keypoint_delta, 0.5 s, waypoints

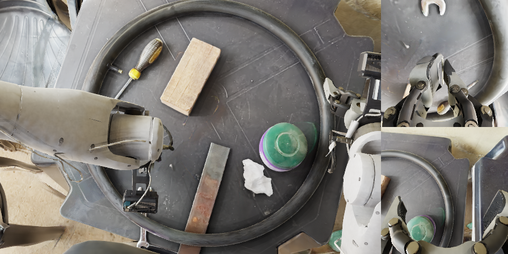R 312 822 255, 12 59 80, 99 0 -15, 121. L -110 1015 146, -3 100 -1, -100 -3 5, 1. Camera 1073, 0 98 21, 100 0 0

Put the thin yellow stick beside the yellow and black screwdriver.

L465510607489499512478500502
